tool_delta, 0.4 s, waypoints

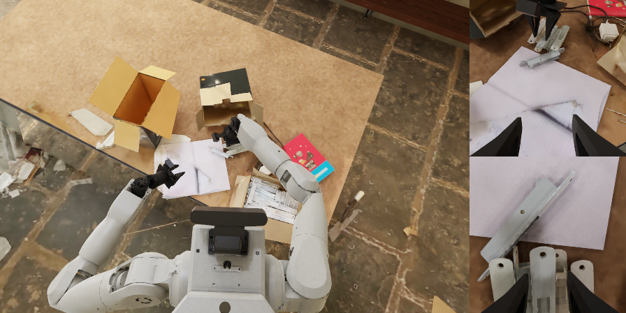R -23 1385 609, -28 96 -8, -29 0 96, 34. L -239 1241 406, 66 53 54, 64 -2 -77, 45. Camera 1447, 1 93 36, 100 -1 0

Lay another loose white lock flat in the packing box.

R504496527501500499466 L500500500500500500501
